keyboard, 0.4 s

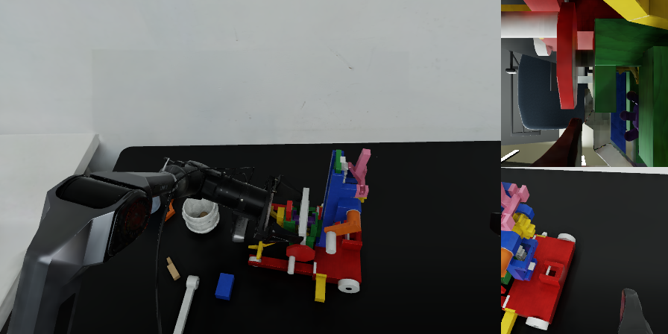R 310 332 206, -4 65 76, 100 0 5, 39. L 72 535 355, 92 35 -18, 19 -1 98, 92. Camera 635, -3 73 68, 100 4 0

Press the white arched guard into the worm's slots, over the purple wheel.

R> a13 w4 k2 q2 j1 L> a6 r4 e1 l1 z9
